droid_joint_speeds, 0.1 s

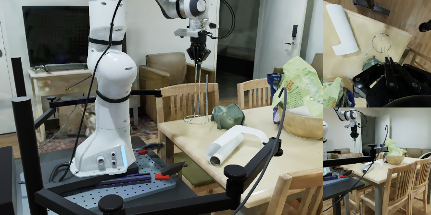R joints 2 1 25 -120 -2 121 11, 491 244 330, 1 -1 -100, -27 96 -2, 5. Camera -256 -889 571, 42 85 -31, 90 -44 0

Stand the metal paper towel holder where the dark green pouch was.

[0.01, 0.09, 0.00, -0.07, -0.05, 0.14, 0.03, 1.00]
